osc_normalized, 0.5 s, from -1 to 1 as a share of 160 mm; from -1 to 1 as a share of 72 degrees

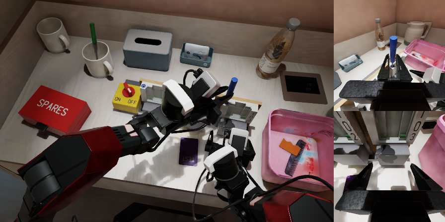R 364 -125 44, 90 -3 -43, -4 -100 -1, 95. L 418 -84 189, 67 -73 -12, -74 -68 -4, 14. Camera 46 -7 692, 49 10 -86, 21 -98 0

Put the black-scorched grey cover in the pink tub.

[0.152, -0.008, 0.005, 0.000, 0.000, 0.000, -0.91, -0.003, 0.008, -0.167, 0.032, 0.039, 0.001, 1.00]
